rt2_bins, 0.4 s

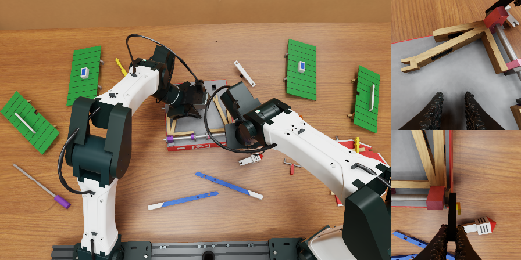R 294 -94 86, 16 2 -99, 8 -100 -1, 8. L 398 18 58, -13 -69 -72, -98 19 0, 23. Camera 67 33 789, 35 0 -94, -2 -100 0

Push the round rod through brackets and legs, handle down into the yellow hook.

0 126 127 123 130 95 128 255 128 128 128 128 128 129 193
